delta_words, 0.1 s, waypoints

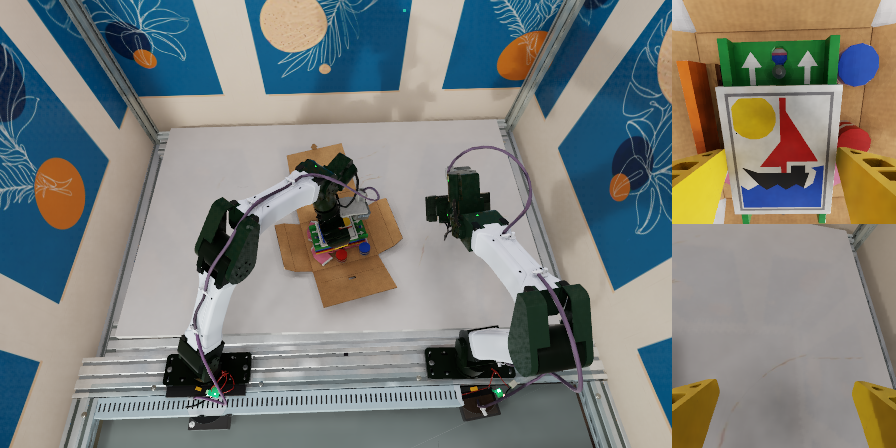R 283 817 533, 17 70 70, 98 -19 -5, 93. L -18 895 509, 17 98 4, 27 -1 -96, 75. Camera 956, -2 86 50, 100 2 0

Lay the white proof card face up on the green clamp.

R left 1 tipaway 0 open 1 L left 1 down 2 away 1 tipright 1 close 11
